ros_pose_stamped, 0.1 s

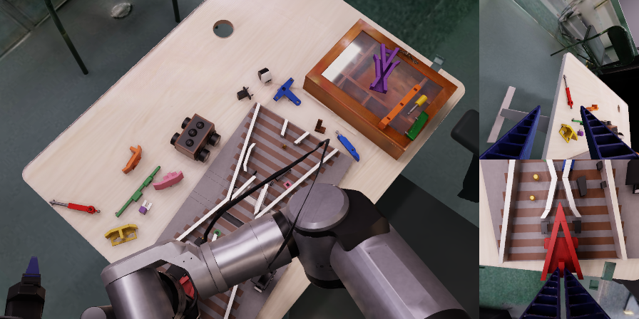R 285 12 53, 8 -14 -99, -88 -47 -1, 8. L 443 209 115, 81 -14 -57, 40 -57 71, 56. Camera 169 -56 1024, 29 -16 -94, -48 -88 0
right_pose: {position: {x: 0.2846, y: 0.0120, z: 0.0528}, orientation: {x: 0.853, y: -0.515, z: 0.071, w: 0.039}}
right_gripper: {position: 0.0078}
left_pose: {position: {x: 0.4435, y: 0.2093, z: 0.1153}, orientation: {x: 0.802, y: 0.377, z: 0.380, w: 0.266}}
left_gripper: {position: 0.0557}

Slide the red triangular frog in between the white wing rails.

right_pose: {position: {x: 0.2838, y: 0.0128, z: 0.0522}, orientation: {x: 0.854, y: -0.514, z: 0.071, w: 0.039}}
right_gripper: {position: 0.0000}
left_pose: {position: {x: 0.4435, y: 0.2092, z: 0.1154}, orientation: {x: 0.802, y: 0.377, z: 0.380, w: 0.266}}
left_gripper: {position: 0.0558}
